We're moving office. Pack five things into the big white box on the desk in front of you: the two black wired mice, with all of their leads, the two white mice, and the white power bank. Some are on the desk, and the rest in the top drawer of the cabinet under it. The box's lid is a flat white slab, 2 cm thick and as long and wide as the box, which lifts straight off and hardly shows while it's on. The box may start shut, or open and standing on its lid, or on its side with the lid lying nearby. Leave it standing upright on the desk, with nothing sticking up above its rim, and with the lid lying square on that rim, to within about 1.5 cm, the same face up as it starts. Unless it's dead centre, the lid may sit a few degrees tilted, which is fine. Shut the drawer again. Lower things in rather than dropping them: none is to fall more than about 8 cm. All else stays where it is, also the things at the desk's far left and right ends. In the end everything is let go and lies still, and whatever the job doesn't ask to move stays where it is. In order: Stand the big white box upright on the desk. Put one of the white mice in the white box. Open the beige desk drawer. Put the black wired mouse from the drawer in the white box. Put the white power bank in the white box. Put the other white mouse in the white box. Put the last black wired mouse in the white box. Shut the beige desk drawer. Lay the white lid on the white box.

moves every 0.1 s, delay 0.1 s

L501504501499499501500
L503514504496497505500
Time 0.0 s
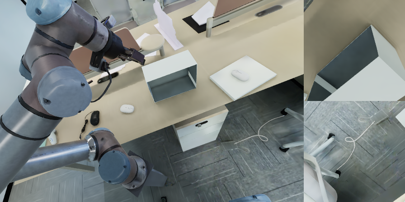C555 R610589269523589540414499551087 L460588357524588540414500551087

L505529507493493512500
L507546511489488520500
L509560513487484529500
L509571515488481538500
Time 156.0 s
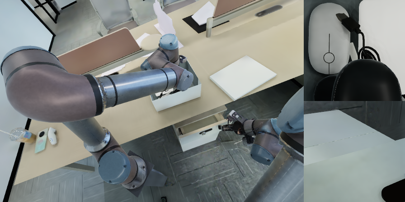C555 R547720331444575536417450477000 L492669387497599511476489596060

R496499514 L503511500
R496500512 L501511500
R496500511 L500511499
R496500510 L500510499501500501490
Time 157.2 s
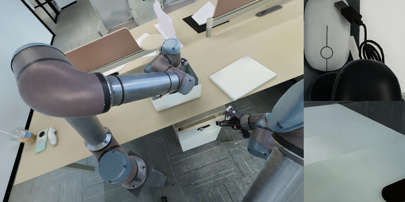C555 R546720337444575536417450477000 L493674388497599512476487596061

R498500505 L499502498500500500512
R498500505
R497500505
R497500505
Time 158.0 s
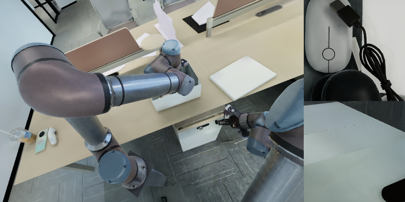C555 R545720339444575536417450477000 L492674387497599512476488596072

R498500503
R499500502
R499500502
hold
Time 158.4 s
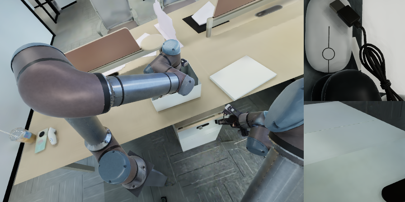C555 R545720340444575536417450477000 L492674387497599512476487596072

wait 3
R499500502
R498500505
R498500507
R497500509
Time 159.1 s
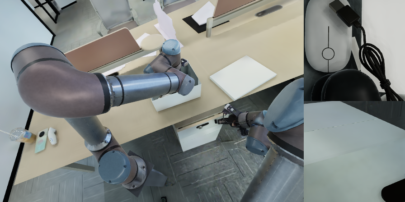C555 R544720341444575536417450476000 L493674387497599512476487596072

R497500510 L500495500
R497500510 L500489500
R498500508 L500484500
R499500505 L500480500
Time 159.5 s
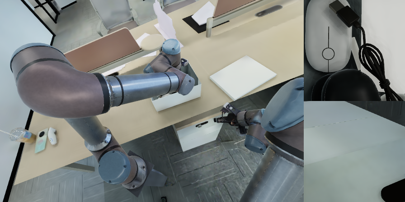C555 R544720343444575536417450476000 L492673387497599512476488596072

R501499498 L500479500
R503498492 L500478500
R504496487 L500478500
R506495483 L500477500
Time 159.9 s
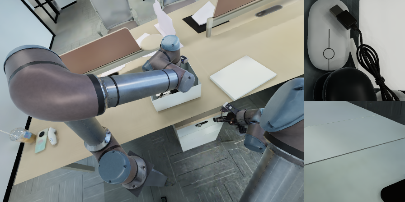C555 R543720343444575536417449476000 L493668387497599512476488596072

R506492483 L500477500
R506489484 L500477500
R505486486 L500477500
R505484488 L500478500
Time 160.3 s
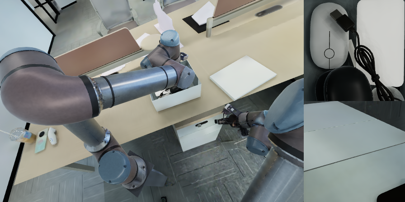C555 R545718339444575536417449476000 L493662387497599512476488596072

R504482489 L500478500
R504482490 L500478500
R504480492 L500477500
R503479494 L500477500
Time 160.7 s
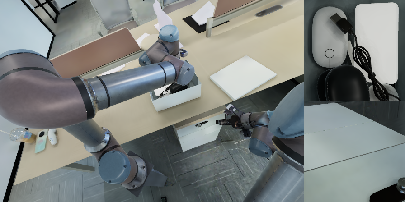C555 R545714336444575536417449476000 L493657387497599512476488596072

R503478496 L500477500
R502478497 L500477500
R502477497 L500477500500499500508
R502477497 L500477500500499500508
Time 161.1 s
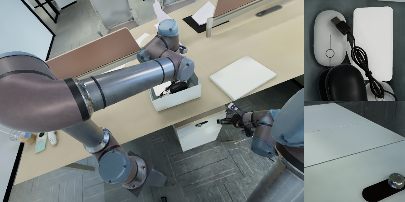C555 R546709336444575536417449476000 L493652387497599512476488596072

R502477497 L500476500500499500515
R502477497 L500476500500499500515
R502477497 L500476500500500500509
R502477497 L500476500500500500507
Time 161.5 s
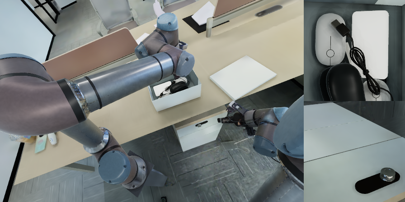C555 R546703335444575536417449476000 L493646387497599512476488596085

R502477498 L500482500
R502477498 L500488500
R501477498 L500493500
R501477497 L500496500
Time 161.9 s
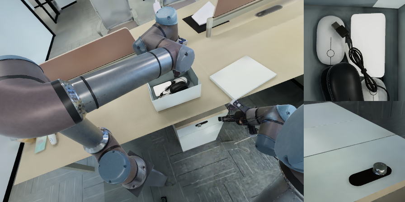C555 R546698335444575536417449476000 L493642387497599512476488596087

R501477497
R502478497
R502483498
R502484498
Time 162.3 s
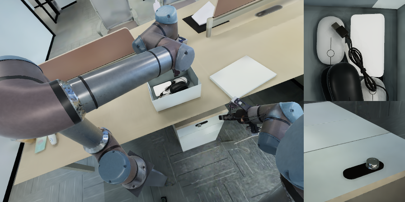C555 R546693334444575536417449476000 L493641387497599512476488596087

R502485498
R502485498
R502486498
R502486498
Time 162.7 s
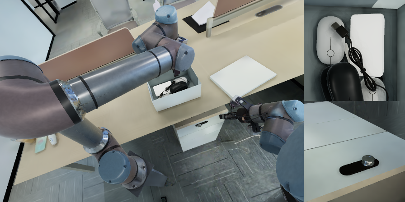C555 R546689334444575536417449476000 L493641387497599512476487596087

R502487499
R502488499
R502489499
R502490499
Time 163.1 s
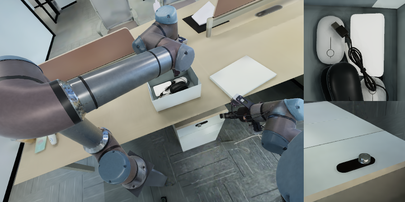C555 R546686334444575536417449476000 L493641387497599512476487596087

R502490499
R502491499
R502492499
R502493500
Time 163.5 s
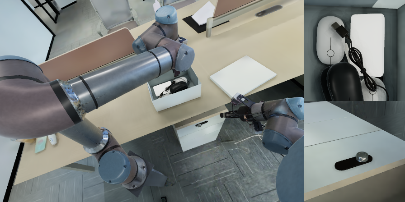C555 R546684333444575536417449476000 L493641387497599512476488596087

R502494500
R502494500
R502495500
R502495500
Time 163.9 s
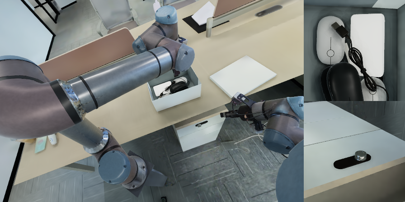C555 R546683333444575536417449476000 L493641387497599512476488596087

R502495499
R502495499
R502495499
R502495499
